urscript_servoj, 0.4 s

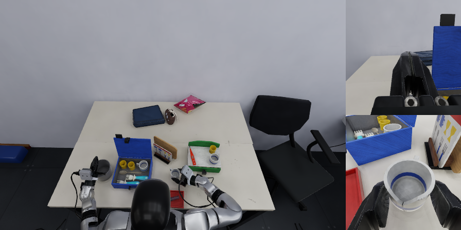R joints -29 -64 48 -8 52 -6 25, 267 -78 63, 44 82 -36, 88 -47 -1, 52. L joints 2 41 22 8 -50 -21 -27, 305 333 179, 96 -7 28, -8 -100 1, 0. Camera -116 -47 1008, 66 -2 -75, -1 -100 1
servoj([-0.5115, -1.1230, 0.8380, -0.1342, 0.9049, -0.0978, 0.4329]) # right
rq_move(97) # right
servoj([0.0362, 0.7184, 0.3900, 0.1322, -0.8714, -0.3660, -0.4735]) # left
rq_move(255) # left

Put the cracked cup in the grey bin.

servoj([-0.5143, -0.9989, 0.8879, 0.0721, 0.7953, -0.2103, 0.5530]) # right
rq_move(135) # right
